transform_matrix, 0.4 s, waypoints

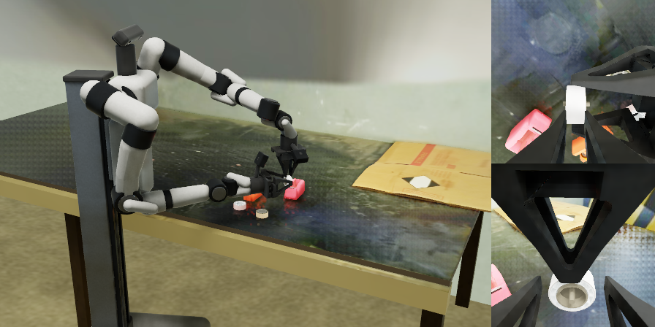R 484 71 130, 88 47 0, 47 -88 1, 53. L 490 76 154, 0 0 -100, -89 -45 0, 16. Camera 552 -1685 830, -11 93 -34, 99 12 0
right matrix: -0.004 0.468 0.884 0.484 0.005 -0.884 0.468 0.071 1.000 0.006 0.002 0.130; gripper: 0.053
left matrix: 0.452 -0.892 0.001 0.490 -0.892 -0.452 0.004 0.076 -0.004 -0.002 -1.000 0.154; gripper: 0.016

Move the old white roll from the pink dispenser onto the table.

right matrix: -0.004 0.468 0.884 0.484 0.005 -0.884 0.468 0.070 1.000 0.006 0.001 0.130; gripper: 0.013
left matrix: 0.452 -0.892 0.000 0.490 -0.892 -0.452 0.004 0.076 -0.003 -0.002 -1.000 0.154; gripper: 0.000
